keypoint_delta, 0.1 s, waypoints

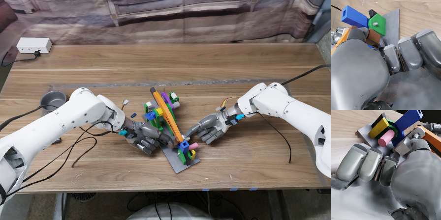R 75 810 444, -78 3 -62, 8 -99 -15, 26, tips -42 -143 235, -40 -180 235, -14 -141 137, 7 -140 130, 21 -146 122. L 19 809 412, 83 18 -52, -12 98 15, 25, tips -58 153 218, -59 188 219, -25 149 131, -6 151 126, 10 156 118. Camera 877, 0 82 57, 100 0 0

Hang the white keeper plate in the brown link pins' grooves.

R499502501500503500502494499m500500500r500500500l500500500 L501499501500479494495527501t500500500i500499500
